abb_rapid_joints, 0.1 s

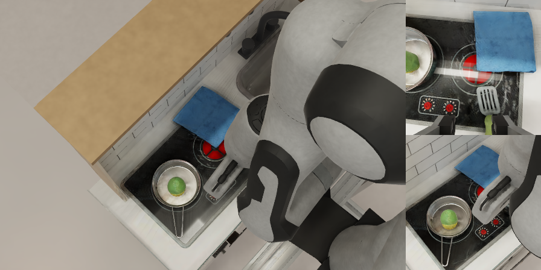R joints -1 18 2 -171 -2 196 42, 309 14 75, 12 3 -99, 10 -99 -1, 33. Camera 181 251 1036, 21 -22 -95, -73 -68 0
MoveAbsJ [-1.1,18.2,2.2,-171.0,-2.2,195.8,42.1], vmax, fine, tool0;
g_MoveTo 33.4;

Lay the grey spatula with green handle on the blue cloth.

MoveAbsJ [-3.1,18.3,-0.7,-172.9,-4.6,195.5,37.7], vmax, fine, tool0;
g_MoveTo 42.2;
